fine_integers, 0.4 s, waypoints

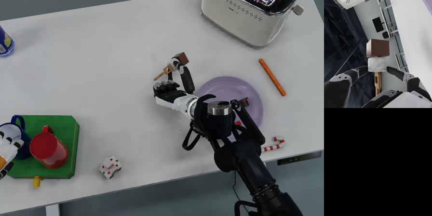R 599 -102 93, 100 3 5, 3 36 -93, 32, tips -8 104 204, -9 159 209, -16 119 145, -37 124 145, -55 128 144. L 392 307 183, 25 -1 -97, 73 -65 20, 32, tips -16 117 185, -11 178 186, 1 134 131, 21 141 129, 39 150 128. Camera 148 9 948, 37 -7 -93, -18 -98 0
59901,-10188,9325,-9285,13033,-9285,3183,-752,10426,20446,-890,15947,20880,-1608,11895,14456,-3653,12352,14482,-5490,12806,14421,39228,30732,18316,27320,12475,3433,3224,-1617,11745,18485,-1132,17788,18558,116,13423,13114,2066,14104,12944,3855,14981,12822

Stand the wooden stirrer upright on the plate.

58353,-10593,8451,-7353,15497,-7726,0,-752,10406,20448,-890,15952,20882,-1607,11896,14450,-3653,12352,14482,-5490,12806,14419,39226,30715,18320,27324,12472,3440,3754,-1617,11774,18481,-1130,17777,18554,116,13423,13114,2065,14104,12943,3855,14981,12821
